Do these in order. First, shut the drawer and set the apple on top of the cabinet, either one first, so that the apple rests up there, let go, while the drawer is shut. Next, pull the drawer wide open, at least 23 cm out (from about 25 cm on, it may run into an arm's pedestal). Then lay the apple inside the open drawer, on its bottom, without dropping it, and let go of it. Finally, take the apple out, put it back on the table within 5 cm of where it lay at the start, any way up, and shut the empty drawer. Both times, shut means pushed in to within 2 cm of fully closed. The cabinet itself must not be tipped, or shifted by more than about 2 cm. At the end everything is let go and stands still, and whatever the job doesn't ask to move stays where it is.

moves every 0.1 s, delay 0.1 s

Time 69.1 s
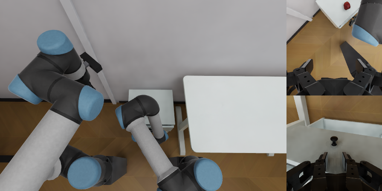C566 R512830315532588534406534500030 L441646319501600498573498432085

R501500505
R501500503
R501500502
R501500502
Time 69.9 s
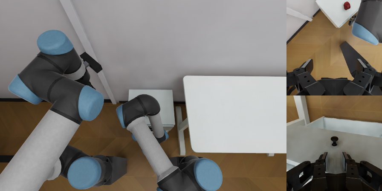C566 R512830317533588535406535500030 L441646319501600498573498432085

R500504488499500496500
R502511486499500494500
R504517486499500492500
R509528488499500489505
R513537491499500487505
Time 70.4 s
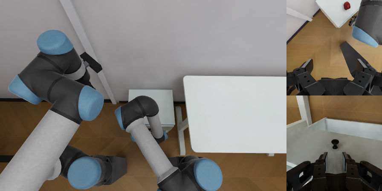C566 R513832315536587534408539501030 L441646319501600498573498432085

R516542496499500488506
R519544500499500489506
R517539503499499492500
R516532504499499495500
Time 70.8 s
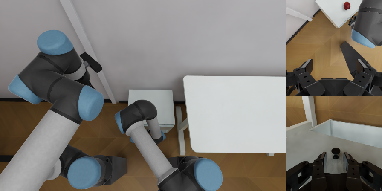C566 R516841315545583534412547501035 L441646319501600498573498432085

R511522503
R508514501
R505509499
R503505497
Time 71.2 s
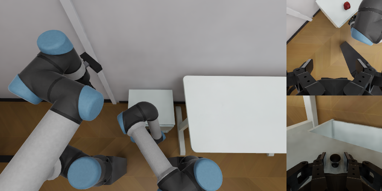C566 R519846316547581534413550500036 L441646319501600498573498432085

R502503497500500500464
R501502497500500500464
R501501497500500500464
R500501498500500500465
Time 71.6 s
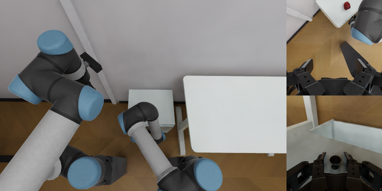C566 R519847316547581534413550500028 L441646319501600498573498432085

R500500498500500500479
R500500498500500500479
R500500498500500500479
hold
R500500489
R499500479
R499499462
R498499449
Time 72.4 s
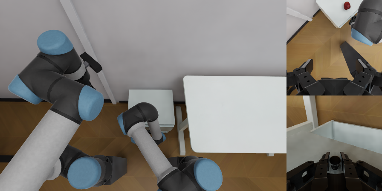C566 R519847314547581535413550500021 L441646319501600498573498432085

R498498441
R498498436
R498498443
R499499451
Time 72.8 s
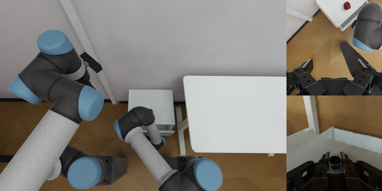C566 R519847301547581535413550500021 L441646319501600498573498432085

R499499466
R500500479
R501500488499500500514
R501500493499500500513
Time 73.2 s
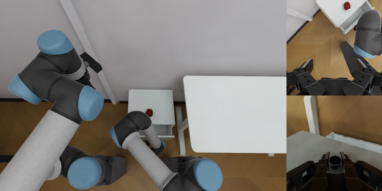C566 R519847292547581535413550500021 L441646319501600498573498432085

R496490491499500500513
R491480488499500499513
R488463488494502503507
R486449491489504506500
